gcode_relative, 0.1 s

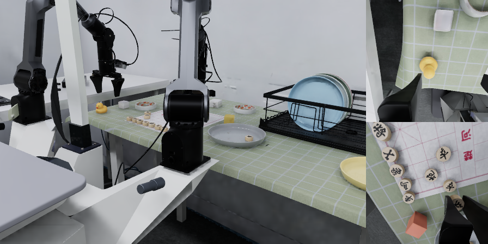R 345 -107 55, 2 3 -100, 90 -44 1, 23. L 324 301 91, 0 0 -100, -4 -100 0, 99. Camera -567 -676 372, 79 54 -30, 57 -82 0

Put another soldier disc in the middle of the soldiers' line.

T1 G91 G1 X2.9 Y13.1 Z-0.8 A0.1 B-0.4 C-0.4 S16.5
T2 G91 G1 X0.0 Y0.0 Z0.0 A0.0 B0.0 C0.0 S99.3
